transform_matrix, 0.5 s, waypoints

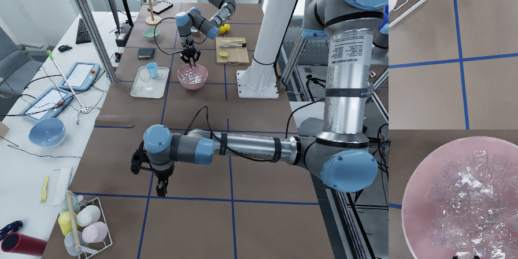R 431 -52 114, -19 8 -98, 98 12 -18, 22. L 494 806 232, 3 1 -100, -8 -100 -1, 88. Camera 366 1113 1017, 3 -58 -82, -100 -4 -1
right matrix: -0.104 0.977 -0.187 0.431 0.989 0.121 0.083 -0.052 0.104 -0.177 -0.979 0.114; gripper: 0.022
left matrix: 0.996 -0.081 0.029 0.494 -0.081 -0.997 0.009 0.806 0.028 -0.012 -1.000 0.232; gripper: 0.088

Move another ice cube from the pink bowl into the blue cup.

right matrix: -0.104 0.995 -0.006 0.432 0.995 0.104 -0.006 -0.039 -0.006 -0.006 -1.000 0.177; gripper: 0.000
